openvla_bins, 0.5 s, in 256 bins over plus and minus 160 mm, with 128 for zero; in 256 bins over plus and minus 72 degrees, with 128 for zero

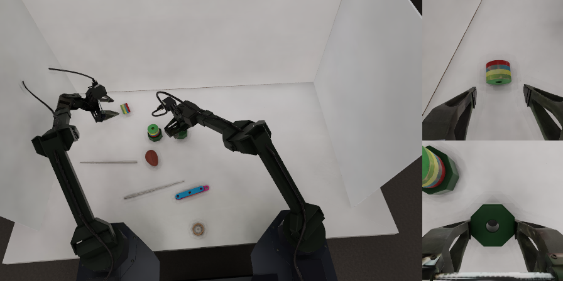R -130 -39 1110, -17 34 92, 73 -59 35, 58. L -429 -146 1140, 59 -1 81, 43 85 -30, 63. Camera 960, -1 -52 -86

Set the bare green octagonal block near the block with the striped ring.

130 131 134 128 128 128 171 146 127 149 128 128 129 243
